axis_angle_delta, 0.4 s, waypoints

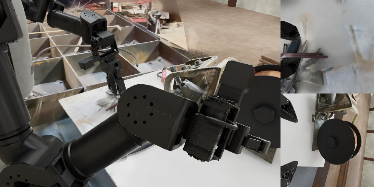R 491 -452 249, 77 30 -57, 38 -92 3, 92. L 417 122 74, 13 -17 -98, -24 95 -20, 38. Camera 66 -740 641, 40 75 -52, 88 -47 0

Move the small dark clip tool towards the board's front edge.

left position: 0.3 2.2 -0.6; rotation: 0.29 -0.20 0.94 1.6; gripper: 3.9
